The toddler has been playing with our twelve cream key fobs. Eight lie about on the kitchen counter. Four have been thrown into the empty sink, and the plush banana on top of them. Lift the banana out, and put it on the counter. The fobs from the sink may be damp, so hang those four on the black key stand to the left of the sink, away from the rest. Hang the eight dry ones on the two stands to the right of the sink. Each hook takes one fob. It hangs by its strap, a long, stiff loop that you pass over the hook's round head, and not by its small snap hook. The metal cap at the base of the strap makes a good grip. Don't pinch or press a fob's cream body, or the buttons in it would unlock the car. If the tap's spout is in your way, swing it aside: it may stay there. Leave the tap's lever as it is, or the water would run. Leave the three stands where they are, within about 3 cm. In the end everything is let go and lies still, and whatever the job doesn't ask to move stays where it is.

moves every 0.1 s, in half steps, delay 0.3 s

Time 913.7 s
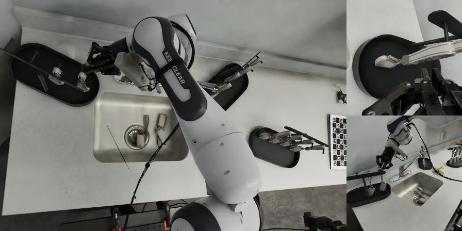C567 R492678313427564478432432528012e562600214

hold
hold
hold
hold
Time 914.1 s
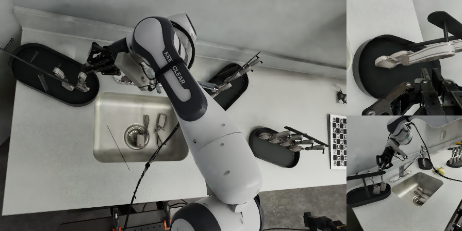C567 R492678313427564478432432528012e562600214

hold
hold
hold
hold
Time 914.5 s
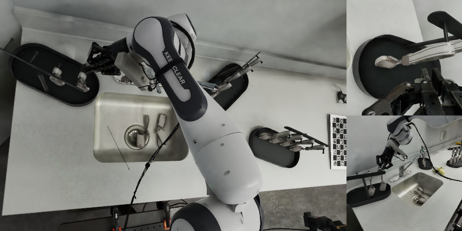C567 R492678313427564478432432528012e562600214

hold
hold
hold
hold
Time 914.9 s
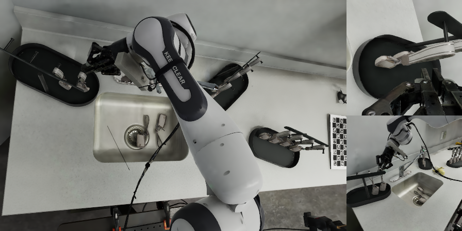C567 R492678313427564478432432528012e562600214

hold
hold
hold
hold
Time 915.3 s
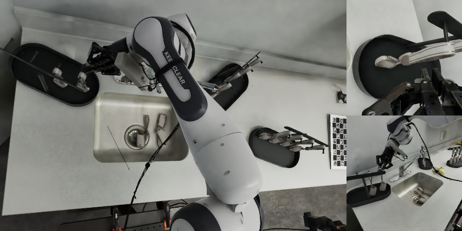C567 R492678313427564478432432528012e562600214

hold
hold
hold
hold
